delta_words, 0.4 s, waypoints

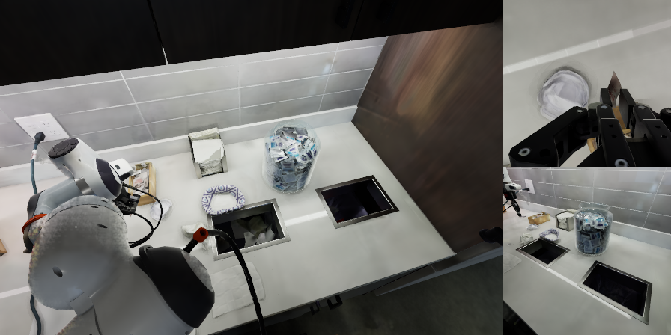R -426 743 389, 4 100 6, -100 3 5, 15. Camera 855, 0 79 61, 100 0 0

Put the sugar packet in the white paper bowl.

R right 26 down 1 near 65 tipnear 1 ccw 7 tipleft 1 close 1
